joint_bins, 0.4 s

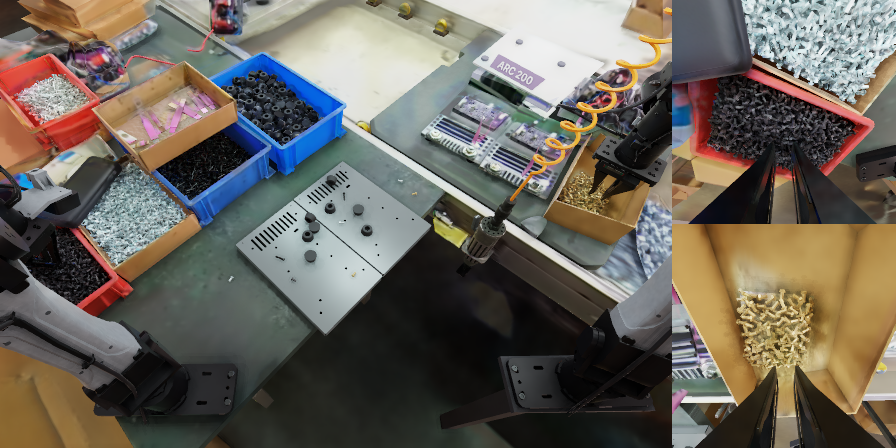R joints -24 115 87 -64 -1 19, 333 -456 62, -4 3 -100, -68 -74 1, 19. L joints 49 94 66 -63 0 68, 185 520 88, -1 -1 -100, -32 -95 1, 19. Camera -91 62 614, 54 -1 -84, -2 -100 0

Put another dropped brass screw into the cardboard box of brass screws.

150 117 145 100 127 163 63 96 105 108 125 128 144 63
